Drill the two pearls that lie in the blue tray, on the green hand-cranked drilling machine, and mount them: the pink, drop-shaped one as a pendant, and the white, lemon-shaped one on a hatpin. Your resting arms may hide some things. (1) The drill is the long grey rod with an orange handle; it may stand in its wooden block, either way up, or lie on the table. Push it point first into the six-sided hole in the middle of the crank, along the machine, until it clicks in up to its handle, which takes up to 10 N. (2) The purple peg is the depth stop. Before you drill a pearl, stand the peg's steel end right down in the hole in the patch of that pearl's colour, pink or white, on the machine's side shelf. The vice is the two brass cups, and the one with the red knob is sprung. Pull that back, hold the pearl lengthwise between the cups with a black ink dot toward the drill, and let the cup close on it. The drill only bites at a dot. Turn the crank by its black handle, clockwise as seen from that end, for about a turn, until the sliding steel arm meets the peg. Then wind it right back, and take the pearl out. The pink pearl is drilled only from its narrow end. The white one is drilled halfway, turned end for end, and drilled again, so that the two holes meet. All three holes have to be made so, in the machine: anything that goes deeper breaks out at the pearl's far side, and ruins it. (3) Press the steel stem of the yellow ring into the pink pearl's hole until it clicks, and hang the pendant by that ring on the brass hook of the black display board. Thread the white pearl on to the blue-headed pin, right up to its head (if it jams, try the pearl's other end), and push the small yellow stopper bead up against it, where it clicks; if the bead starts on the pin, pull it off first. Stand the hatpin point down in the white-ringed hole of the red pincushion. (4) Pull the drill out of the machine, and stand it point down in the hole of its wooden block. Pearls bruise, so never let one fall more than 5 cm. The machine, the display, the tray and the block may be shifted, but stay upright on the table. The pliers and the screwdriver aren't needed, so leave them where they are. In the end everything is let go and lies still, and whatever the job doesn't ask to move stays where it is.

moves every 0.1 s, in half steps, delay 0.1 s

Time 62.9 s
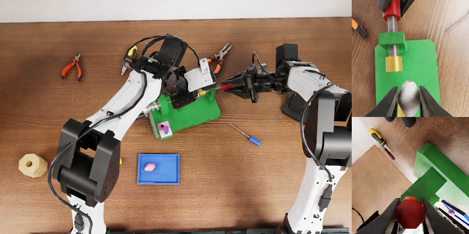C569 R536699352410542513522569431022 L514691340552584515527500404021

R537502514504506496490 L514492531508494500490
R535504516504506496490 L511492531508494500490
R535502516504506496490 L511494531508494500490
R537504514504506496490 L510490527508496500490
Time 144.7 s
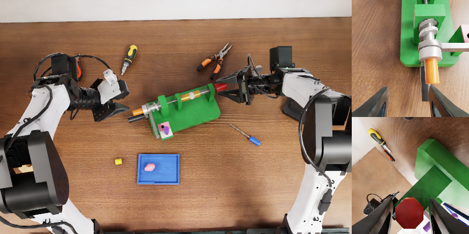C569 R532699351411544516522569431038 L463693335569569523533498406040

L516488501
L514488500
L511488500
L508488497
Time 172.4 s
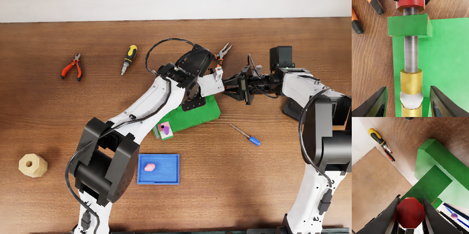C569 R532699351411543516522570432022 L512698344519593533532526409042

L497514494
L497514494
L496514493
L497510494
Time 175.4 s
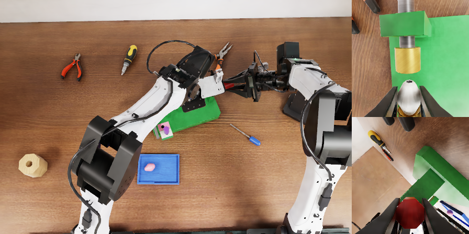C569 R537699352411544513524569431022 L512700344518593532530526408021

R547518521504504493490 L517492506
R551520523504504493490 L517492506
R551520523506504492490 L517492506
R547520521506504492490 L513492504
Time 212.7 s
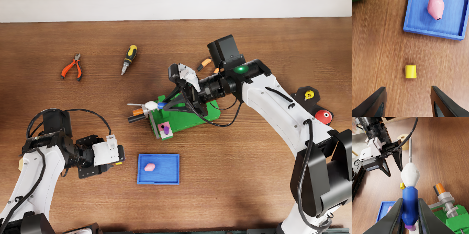C569 R491665321411542482493527596015 L453702295544589514520506402043

L504506510496500493500
L503506511496500493500
L504508513497500492500
L503508514499500493500
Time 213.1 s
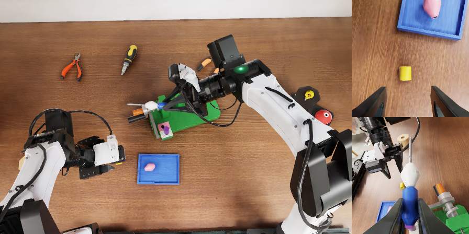C569 R491665321411542482493527596015 L453705294545589510520501402043

L503500514500500494500
L504496513
L504494513
L504494513
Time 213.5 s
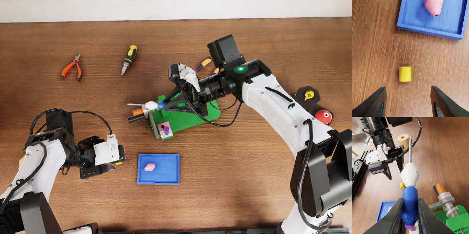C569 R491665321411542482493527596015 L453706294546588509520500402043

L504494513
L504494513
L504494510
L501494507
L501496504
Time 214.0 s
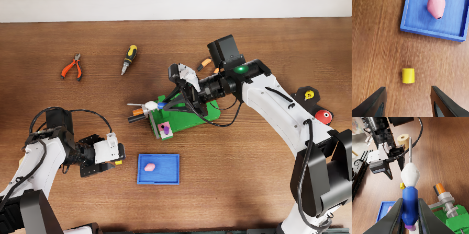C569 R491665321411542482493527596015 L453706296547588510520500402043

hold
hold
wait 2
L504518499
L508532500
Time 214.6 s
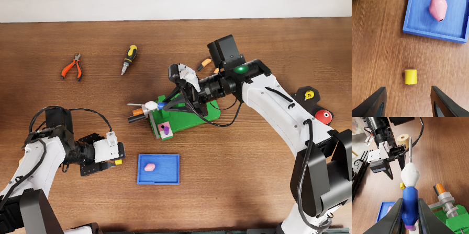C569 R491665321411542482493527596015 L454706297548587510520501402043

L511540494497498500500
L513534482493496499500
L514530480492496497500
L514528483493498499500
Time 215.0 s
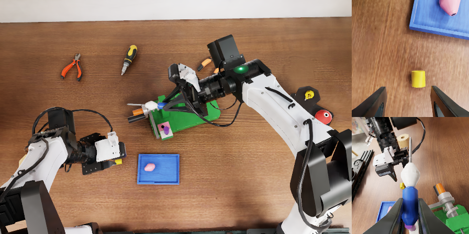C569 R491665321411542482493527596015 L453709299547587513521503402043

L516530482493498499500
L514526480493500499500
L513524482493498499500
L514526483493498499500
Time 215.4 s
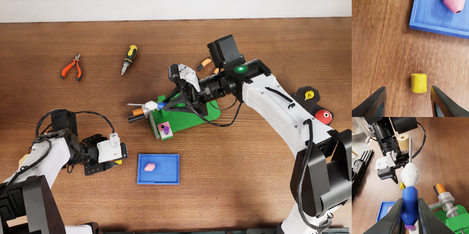C569 R491665321411542482493527596015 L454712299547587513521503402043

L514524483493498499500
L514522480490500499500
L513518482493500499500
L511516483493500499500
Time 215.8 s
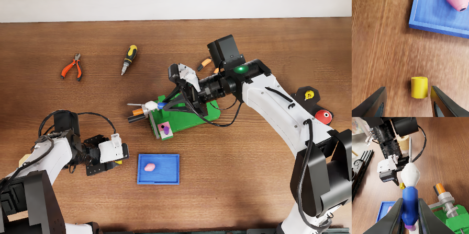C569 R491665321411542482493527596015 L455714299548587513521503402043

L510512482494498500500
L510512482493498499500
L510510482494498500500
L510510484
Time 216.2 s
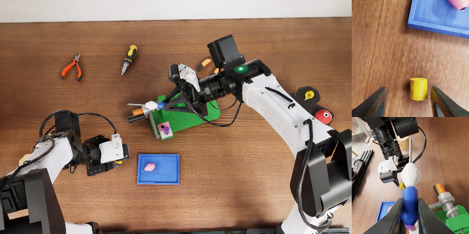C569 R491665321411542482493527596015 L455715298548587512521502402043

L507506487
L503502494
hold
hold
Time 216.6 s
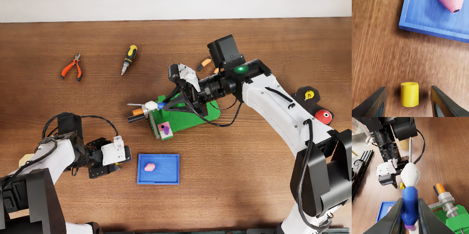C569 R491665321411542482493527596015 L456716297548587510522500402043

hold
hold
hold
hold
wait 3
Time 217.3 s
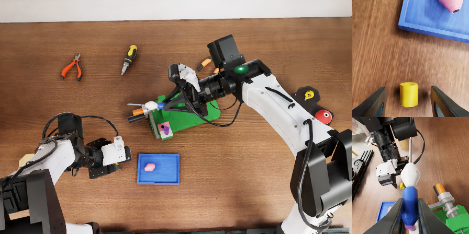C569 R491665321411542482493527596015 L456716296548587511522500402043

hold
L500500500500502500463
L500500500500500500463
L500500500500500500485
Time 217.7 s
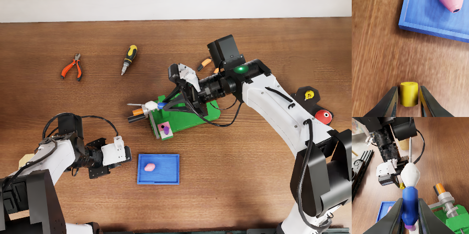C569 R491665321411542482493527596015 L456716296547587511522500402019

L500500500500500500492
L500500500500502500492
L500500500500502500492
hold
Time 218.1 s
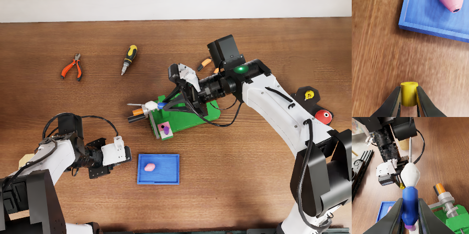C569 R491665321411542482493527596015 L456716296547587511522500402015

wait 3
L499460507508504503490
L499422513517506506490
L498392538534510511490
L497386559545512514490
L498392558544514516490
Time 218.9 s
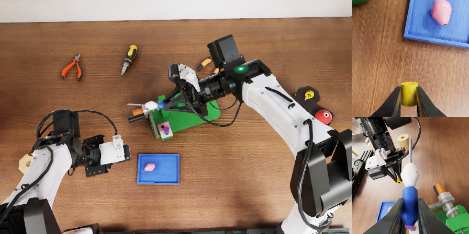C569 R491665321411542482493527596015 L456705298545588518518511402015

L498396555542514517490
L498396555542514517490
L498394555544514519490
L500392554544514519490
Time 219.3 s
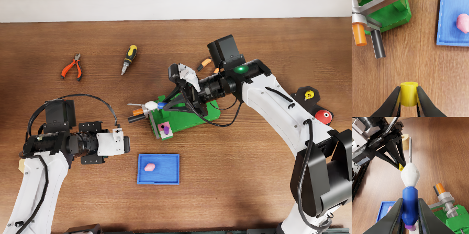C569 R491665321411542482493527596015 L457688307540585535508535406015

L498392552542512517490
L500390554542512517490
L503390554544512519490
L511416542534510514490
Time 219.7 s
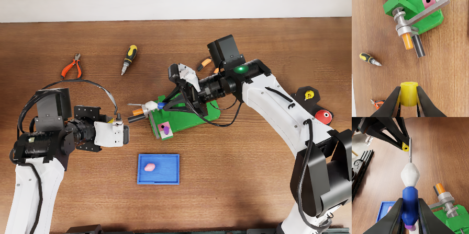C569 R491665321411542482493527596015 L458671315536578551497555417015

L518444530525506511490
L518468518516502507490
L514474517511498506490
L510476516510496504490
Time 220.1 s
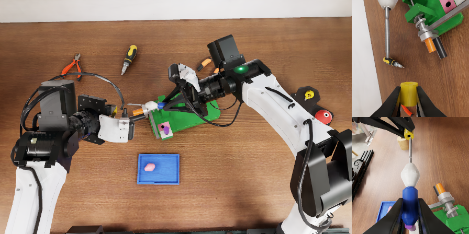C569 R491665321411542482493527596015 L462664318535574557488564424015

L510476516510494501490
L508474517510494501490
L508474514508494500490
L506474514508494500490
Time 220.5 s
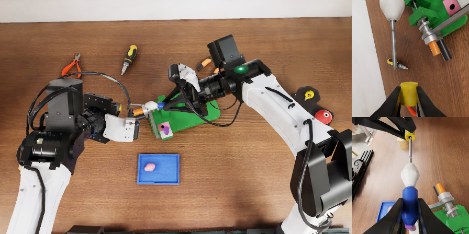C569 R491665321411542482493527596015 L464664319534573559486566426015

L501474513508494497490
L499476513508492497490
L497476511506494497490
L499480510506494497490
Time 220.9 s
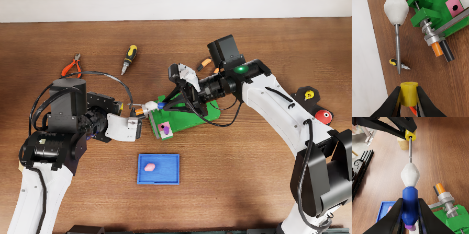C569 R491665321411542482493527596015 L465663320533572560485567427015

L497482508504494499490
L497482508504494499490
L497482508504496499490
L499486507
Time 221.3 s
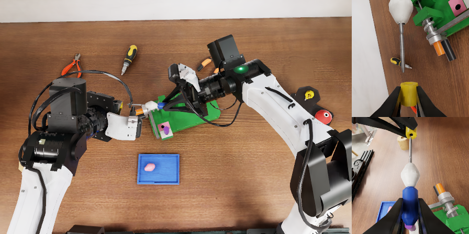C569 R491665321411542482493527596015 L465662320533572561487568428015

L500494503
hold
hold
hold
